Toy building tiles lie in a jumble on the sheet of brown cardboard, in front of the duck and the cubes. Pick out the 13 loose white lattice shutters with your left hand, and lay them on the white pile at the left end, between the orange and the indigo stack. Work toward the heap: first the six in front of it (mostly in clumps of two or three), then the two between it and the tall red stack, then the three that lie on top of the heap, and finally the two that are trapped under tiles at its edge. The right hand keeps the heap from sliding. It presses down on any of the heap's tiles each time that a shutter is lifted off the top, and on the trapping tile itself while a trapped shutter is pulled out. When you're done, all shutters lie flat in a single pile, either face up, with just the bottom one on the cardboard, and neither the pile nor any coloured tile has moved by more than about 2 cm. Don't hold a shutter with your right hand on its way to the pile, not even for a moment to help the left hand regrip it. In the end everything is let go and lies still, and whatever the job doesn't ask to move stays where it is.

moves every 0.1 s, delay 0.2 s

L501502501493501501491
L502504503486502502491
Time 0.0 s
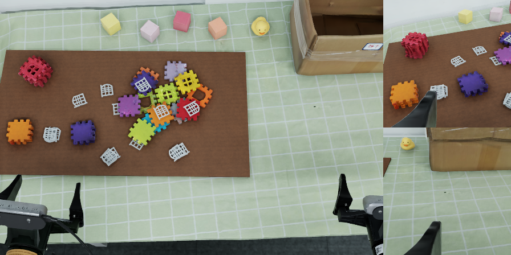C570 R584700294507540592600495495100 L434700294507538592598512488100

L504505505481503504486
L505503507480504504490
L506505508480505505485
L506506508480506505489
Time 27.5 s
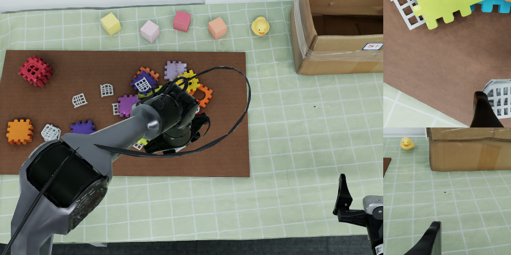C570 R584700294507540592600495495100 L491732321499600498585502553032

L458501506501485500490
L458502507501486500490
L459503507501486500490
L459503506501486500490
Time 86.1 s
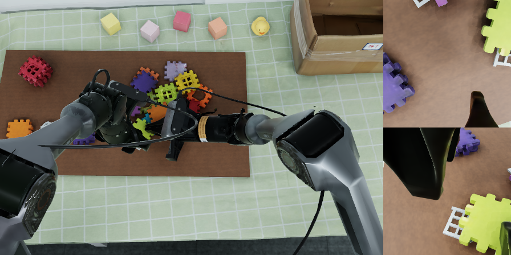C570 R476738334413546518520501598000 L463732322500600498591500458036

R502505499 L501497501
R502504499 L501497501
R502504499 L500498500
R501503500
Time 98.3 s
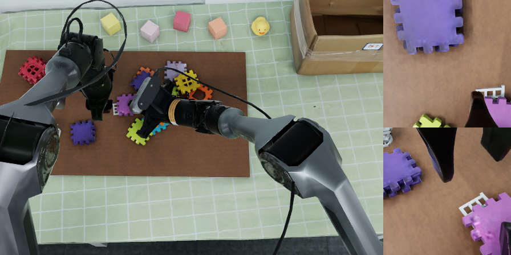C570 R466738349424555535543501590000 L451731347501600499496501600037

R503505500 L508498504499493500500
R503505500 L505498502499496500500
R503505500 L502497501
R503504500 L501497500
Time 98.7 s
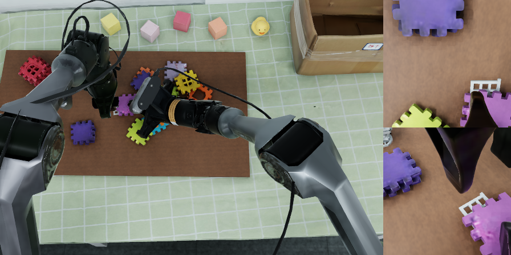C570 R466738349424555535543501590000 L453732349501600498488502599037

R502504500 L501496500
R502503500 L501496499
R502503500 L501496499
R501503500 L501497500
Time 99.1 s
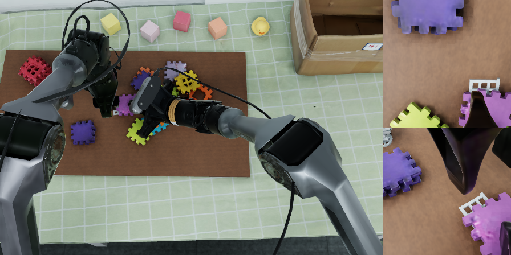C570 R466738349424555535543501590000 L454732349501600498487502599037

R501503500 L501498500
R501502500
R501502500
R501502500
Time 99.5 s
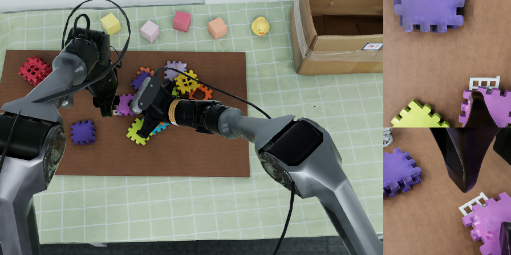C570 R466738349424555535543501590000 L454731349501600498487502599037

R501502500
R501502500
R501502500
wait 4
R502504499
R503507498
R503507498
R503507498
R503506498
R503506498
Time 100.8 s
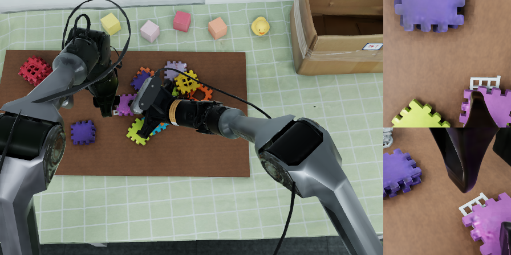C570 R466738349424554535543501591000 L454731349501600497487503599037

R503507498
R503506498
R502505499
R502505499
R502504499
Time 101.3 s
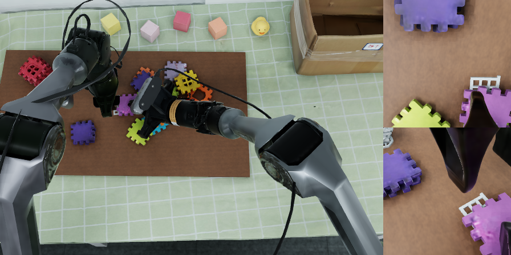C570 R466738349424554535542501591000 L454732348501600497487503599037

R502505499
R502504500
R502504499
R502505499
R502505499
R502504499
R502504499
R502504500
R502504500 L500515499
R502505499 L500530497
R502505499 L500540496501500501500
R502505499 L500531498
R502504499 L500517500
R502505499 L500506502
R502505499 L499504501
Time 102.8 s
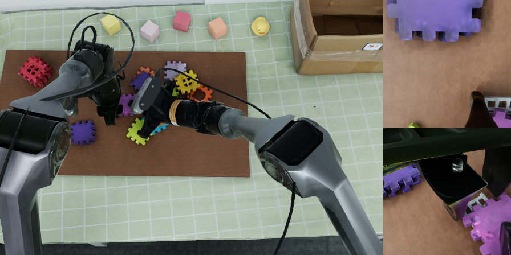C570 R466738349424554535542501591000 L454741347500600497486503599037

R502504500 L499504501
R502504499 L499504501
R502505499 L499503500
R502505499 L499503500
R502504500 L499502500500501500491
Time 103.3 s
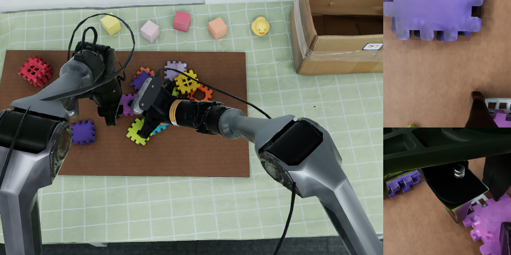C570 R466738349424554535542501591000 L454741347500600498486502599037

R502504499 L499501500500501500491
R502505499 L499501499499501500486
R502505499 L499501499499501500490
R501504499 L499501499499500500492
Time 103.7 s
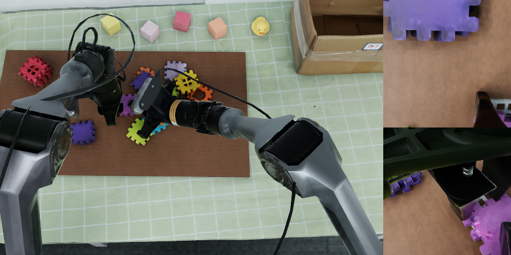C570 R466738349424554535542501591000 L454742348500600498486502599027

R502504499 L499501499500500500492
R502505499 L499501499500500500492
R502505499 L497501499
R502504499 L495500499
R502504499 L491500498
R502504499 L486499497
R502504500 L481499497
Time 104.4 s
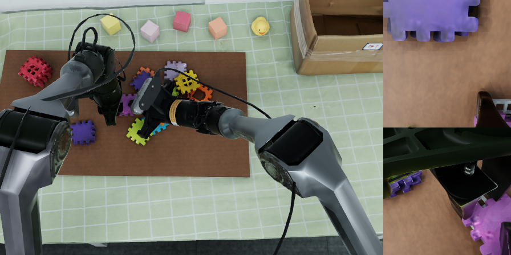C570 R466738349424554535542501591000 L454742348500600498487502599027

R502504499 L479499497
R502504500 L482496497
R502505499 L485492497
R501504499 L489480498
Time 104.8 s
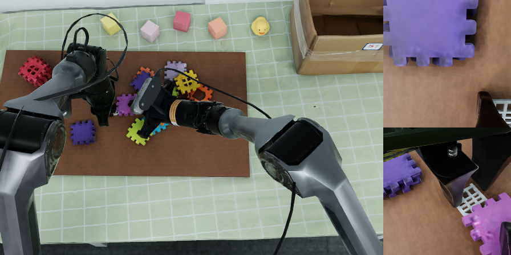C570 R466738349424554535542501591000 L450741347500600498487502599027

R502504500 L493467500
R502504500 L496470501
R502504499 L499477502
R502504499 L499485504
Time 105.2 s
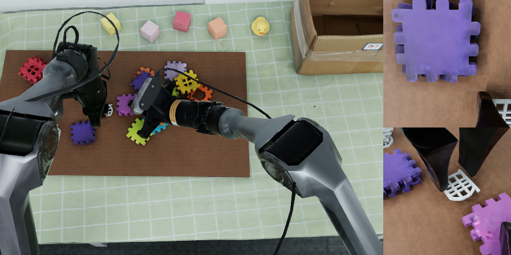C570 R466738349424554535542501591000 L447737345500600496487504599027

R501504500 L499488504
R502504500 L499488504
R502504499 L500488505
R502505499 L500490504
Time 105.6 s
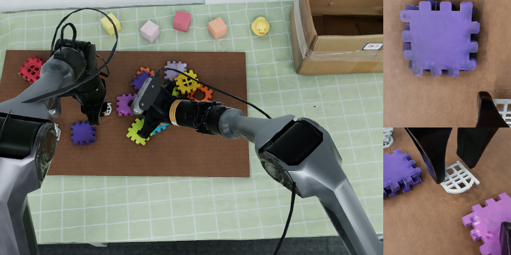C570 R466738349424554535542501591000 L446736345500600496487504599027

R502504499 L500494503
R501504500 L500498501
R501504500
R502504500
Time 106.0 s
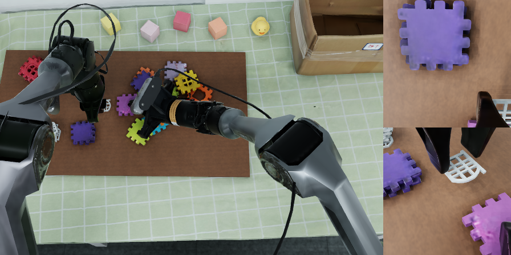C570 R466738349424554535542501591000 L446734346501600498487502599027

R502505499
R502505499
R495492502 L493496497500504500490
R488479506 L486492494500508500490
R483471508 L481491491499510500490
R485466507 L475490485498513500490
R486460504 L470490481498516501490
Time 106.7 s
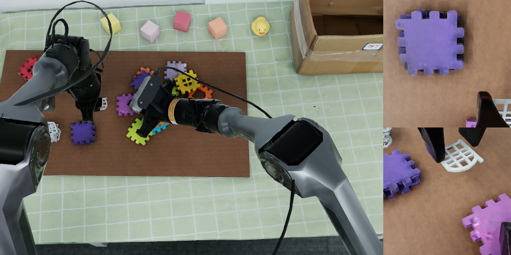C570 R465738349425557534543502590000 L444731347501600500491501600027

R487459502503499504500 L466492479498518500490
R485456502504498506500 L464495479498519500490
R486447500504497507535 L463499479499519500490
R487438498505497508535 L464501479499519500490
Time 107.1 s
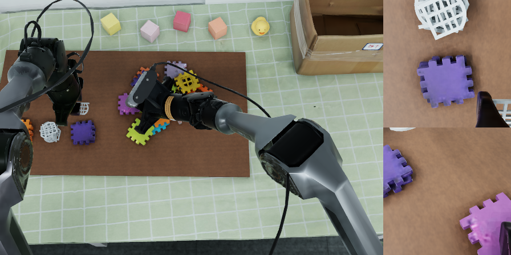C570 R466738351430563534546502589000 L432727341501600498510501599027

R498435492505497508540 L466506481500519500490
R506433486505496510540 L467510484501519500490
R512435483506495510528 L477519490501515500490
R514437482506495511510 L487525495501511500490
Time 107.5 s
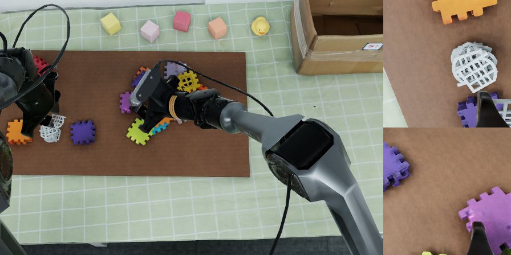C570 R473734349433566535548501588059 L420727334501600496530503595027

R511439483506494512500 L496520499501505500490
R508440483507494512500 L499516499
R496444490507494513500 L501510498
R485448495507495513500 L501508498
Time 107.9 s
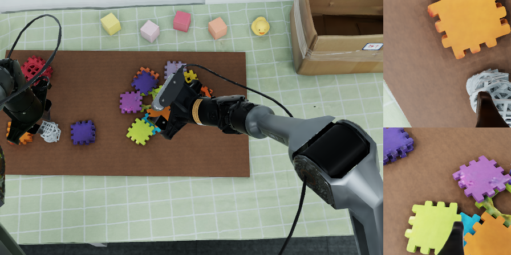C570 R485729343434567535548502588069 L417731333501600498538502593027

R478450499507495513500 L501508498499501500514
R476451500507495512500 L501508498499501500510
R475451500507495512500 L501496498499501500523
R475452500507495512500 L502483497500501500516
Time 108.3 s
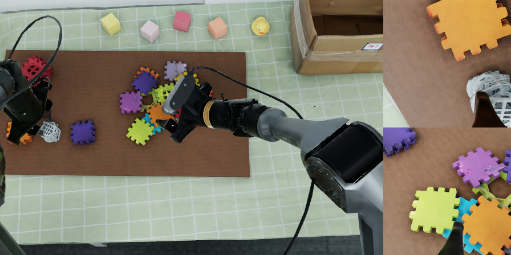C570 R487728342434567535548502588069 L417732333501600498538502593033

R479459500506495511500 L502473493500500500526
R484472499504496508500 L503465489500500500519
R491486499502498504500 L502473490500500500509
R496496499 L503478487
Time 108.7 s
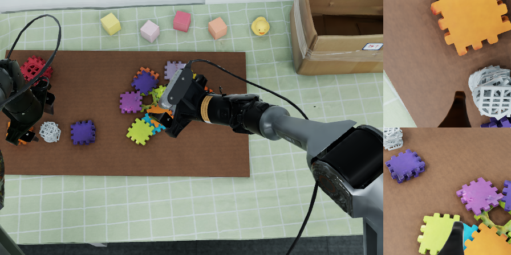C570 R483718342428559536545501589069 L417728332501600498538502592064

L503481485
L503482483
L502485486
L502487488
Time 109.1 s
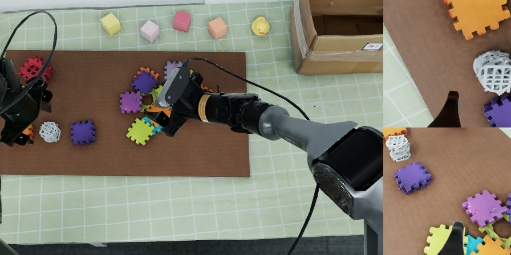C570 R481716342426557536544502590069 L418721329501600499538501592069

L502489489
L502489489
L502490489
L501490490
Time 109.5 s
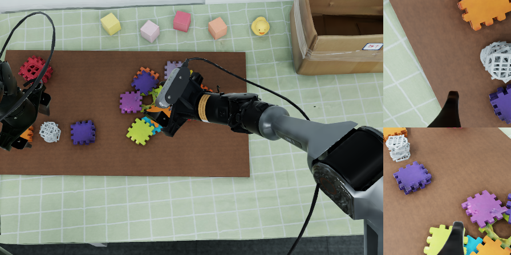C570 R481716342426557536544501590069 L418717326501600499538501592069

L501490490
L501491491
L501493493
L500495495
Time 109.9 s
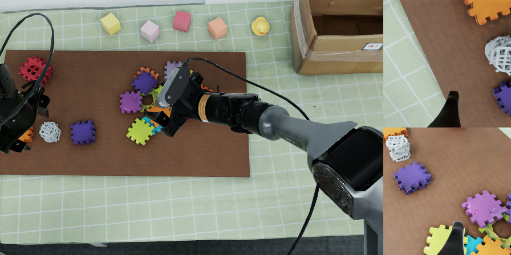C570 R481716342426557536544501590069 L419715324501600499538501592069

L500496496
L500497496
L500497496
L500497497
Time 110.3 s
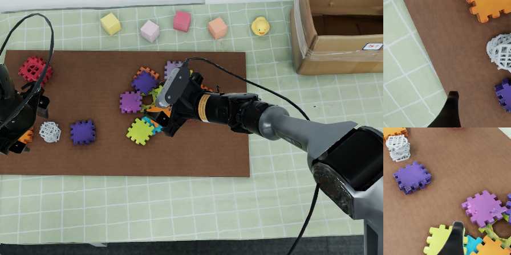C570 R481716342426557536544501590069 L419715323501600499538501592069

L500498498
hold
hold
hold
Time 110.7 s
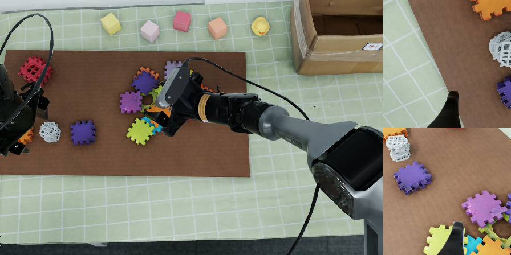C570 R481716342426557536544501590069 L419714322501600498538501592069

hold
hold
hold
hold
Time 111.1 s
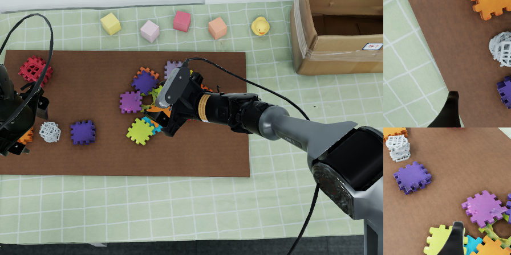C570 R481716342426557536544501590069 L419714322501600498538501592069

hold
hold
hold
hold
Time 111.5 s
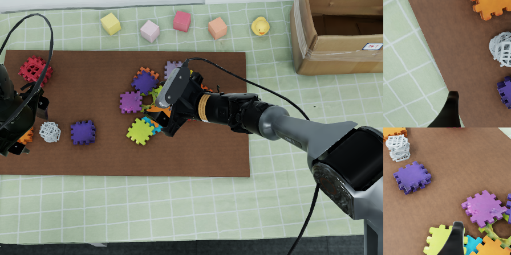C570 R481716342426557536544501590069 L419714322501600498538501592069

hold
hold
hold
hold
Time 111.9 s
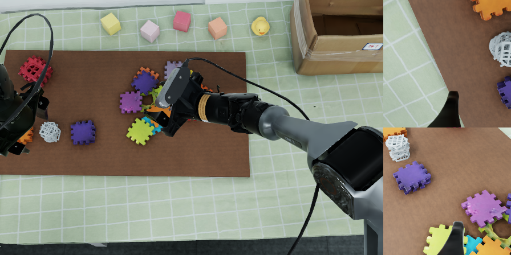C570 R481716342426557536544501590069 L419714322501600498538501592069

done
